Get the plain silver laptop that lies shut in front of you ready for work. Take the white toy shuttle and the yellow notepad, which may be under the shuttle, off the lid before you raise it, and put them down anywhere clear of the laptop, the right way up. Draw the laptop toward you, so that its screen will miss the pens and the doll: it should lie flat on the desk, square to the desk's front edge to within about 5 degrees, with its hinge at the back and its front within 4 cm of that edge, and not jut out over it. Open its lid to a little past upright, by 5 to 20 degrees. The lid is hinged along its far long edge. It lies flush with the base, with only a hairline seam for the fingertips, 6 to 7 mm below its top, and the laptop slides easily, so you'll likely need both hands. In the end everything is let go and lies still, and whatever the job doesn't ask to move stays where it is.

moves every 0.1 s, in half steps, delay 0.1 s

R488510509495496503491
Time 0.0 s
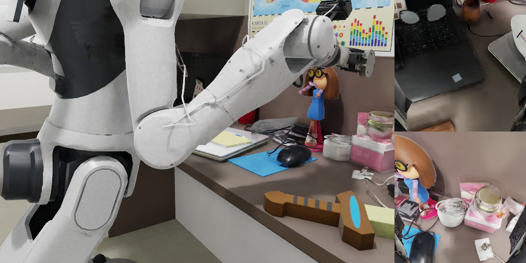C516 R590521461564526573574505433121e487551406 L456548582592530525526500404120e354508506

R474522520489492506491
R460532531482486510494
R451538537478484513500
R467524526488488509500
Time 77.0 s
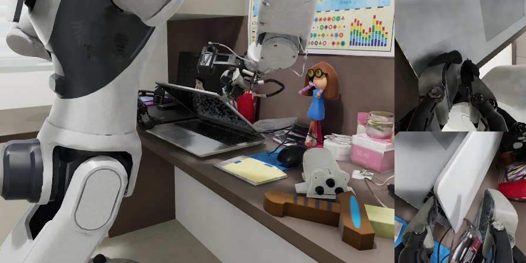C516 R522540487457556570532437571047e534455385 L463580544556567451520432430000e356505556

R550458530497532523490 L499508506
R552460532497530523493 L497508507
R552464532499530525491 L497506507
R552470532499530525493e503514497 L497506507
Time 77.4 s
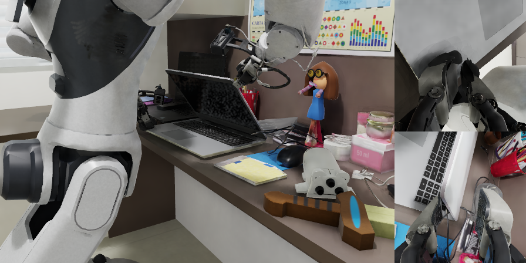C516 R532533493464552578558447562037e533455384 L464580544556567451520432430000e357505556

R556478531499530523495e508516500 L497506507
R561480534499530525500 L497506507
R561488534497530525500 L497506507
R562492531497530525500 L497506507
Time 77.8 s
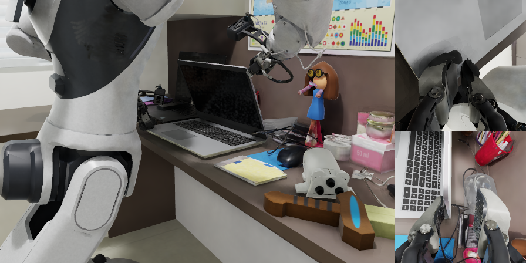C516 R543528499472546584578460548033e535456385 L464580544556567451520432430000e357505556

R562498531499530525500 L497506507
R562502529501528522500e518518518 L497506507
R541506518499516513500e512516510 L497506507
R534506515501514512500 L497506507
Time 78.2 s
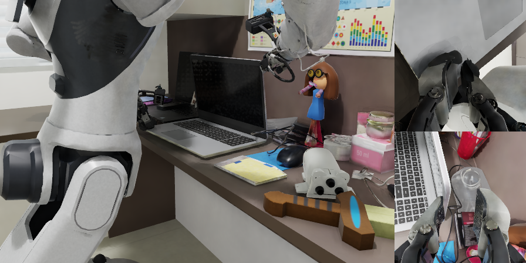C516 R553527505481542589591474532032e538457390 L464580544556567451520432430000e357505556

R534506517501516514500 L497506507
R534508517499514515500 L497506507
R520508508498508509500 L497506507
R518508506499504506500 L497506507
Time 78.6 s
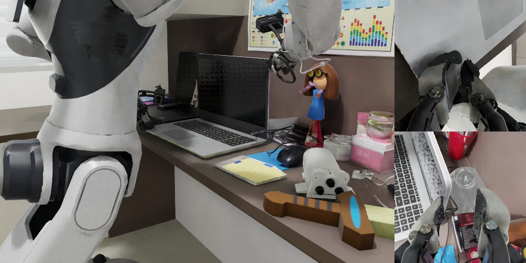C516 R559527508486540591596482523032e540459392 L464580544556567451520432430000e357505556

R518508506499504506500 L497506507
R518508508499504506500 L497506507
R512506508499502506500 L497506507
R507506505 L497506507
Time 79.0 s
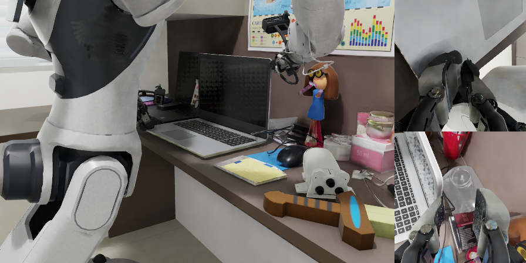C516 R562528510487539591597486520032e541459395 L464580544556567451520432430000e357505556

R507506505499500506500 L497506507
R508506507499502506500 L497506507
R510506506501502506500e505512505 L497506507
R505504503e504510501 L497506507
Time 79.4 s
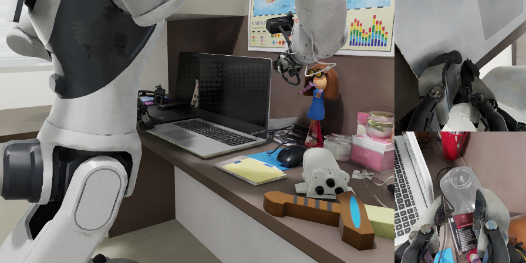C516 R564528511486538591597489519032e542460396 L464580544556567451520432430000e357505556

R500504500 L497506507
R498504500 L497506507
L497506507
L497506507
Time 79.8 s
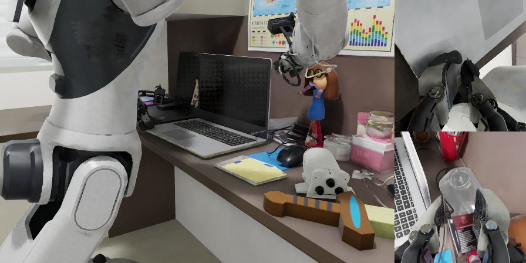C516 R565529511486538592598489519032e543461396 L464580544556567451520432430000e357505556

L497506507
L497506507
L497506507
L497506507
L497506507
L497506507
L497506507
L497506507
R497494484500500500468 L497506507
R494488471500500500468 L497506507
R478484464498508502480 L497506507
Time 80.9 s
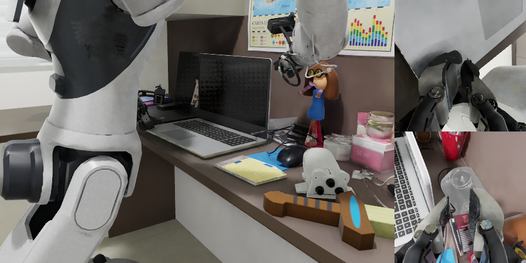C516 R564528510486538592598490519010e542461394 L464580544556567451520432430000e357505556

R461484463499516504500 L497506507
R438486477502522508500 L497506507
R428490491503526512500e467536436 L497506507
R436494498502518510500e478534454 L497506507
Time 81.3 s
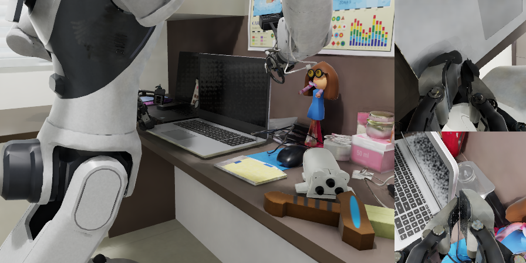C516 R556527504497539592600494506000e536463384 L464580544556567451520432430000e357505556

R447492522504514507500 L497506507
R453494545501516506500 L497506507
R446498551501510506500 L497506507
R446500553501508506500 L497506507
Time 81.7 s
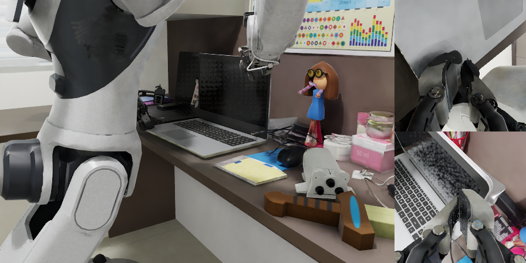C516 R547526509507537593600499493000e537465384 L464580544556567451520432430000e357505556

R453500557499512504500 L497506507
R448498563499510504500e537508574 L497506507
R462500539e522514542 L497506507
R463502539501504506500 L497506507
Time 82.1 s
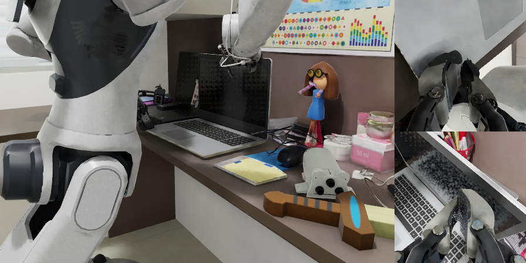C516 R538525520514537592599502485000e543464397 L464580544556567451520432430000e357505556

R466500550499512506500 L497506507
R452496562499510504500 L497506507
R461496564501506504500 L497506507
R474498567501504504500e515528577 L497506507
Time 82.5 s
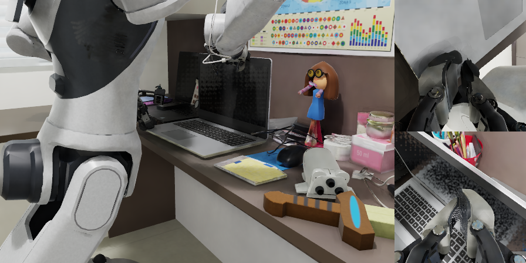C516 R532525530519538590597505477000e548466410 L464580544556567451520432430000e357505556

R490500557e509524558 L497506507
R496500546 L497506507
R511500530 L497506507
R521500522 L497506507
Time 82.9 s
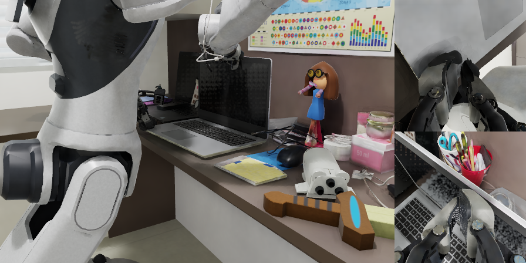C516 R530525540520538590597507476000e550469421 L464580544556567451520432430000e357505556

R531502520 L497506507
R536502523 L497506507
R526500515 L497506507
R523500511 L497506507
